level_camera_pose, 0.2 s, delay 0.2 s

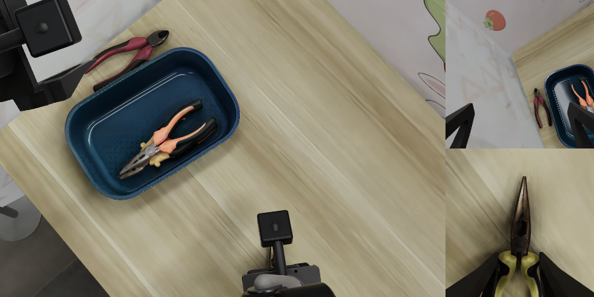R 78 998 19, -2 99 16, 99 0 13, 38. L -158 646 274, 59 61 54, 33 43 -84, 89. Camera 1017, 0 98 21, 100 0 0
R520749255498599516599500513038 L461662319559561554533543416089

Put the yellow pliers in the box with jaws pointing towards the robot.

R519740255498599516598499518000
